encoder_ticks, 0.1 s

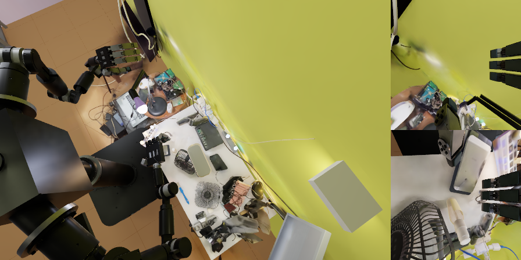R joints 121 -56 -162 -75 9 -12 5, 283 -58 40, 29 -24 -93, -80 -60 -10, 84, tips -111 -53 139, -138 -147 137, -111 -165 136, -87 -185 130. L joints -72 -79 -159 72 -138 -111 -36, 416 444 295, 78 2 -63, 63 -1 78, 114, tips -112 42 144, -161 174 130, -136 196 129, -109 216 121. Camera 393 -329 1278, 13 22 -97, 85 -52 0
3429,1405,205,1197,2151,1913,2104,84,-111,-53,139,-138,-147,137,-111,-165,136,-87,-185,130,1227,1153,243,2864,483,784,1639,114,-112,42,144,-161,174,130,-136,196,129,-109,216,121

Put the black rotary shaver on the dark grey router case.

3425,1412,223,1169,2078,1936,2178,100,-111,-49,141,-147,-158,135,-121,-177,135,-96,-196,128,1225,1151,242,2870,484,787,1635,114,-112,41,144,-161,174,130,-135,196,130,-109,215,122
